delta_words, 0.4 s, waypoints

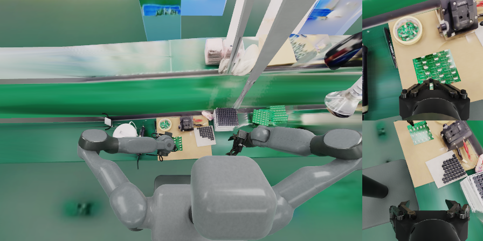R 279 1211 350, -33 94 8, 25 0 97, 89. L -69 1315 384, 3 96 28, 98 2 -19, 10. Camera 1358, 0 92 40, 100 0 0

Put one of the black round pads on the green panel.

R tipaway 0 open 1 L left 17 down 14 near 5 ccw 3 tipright 1 close 2
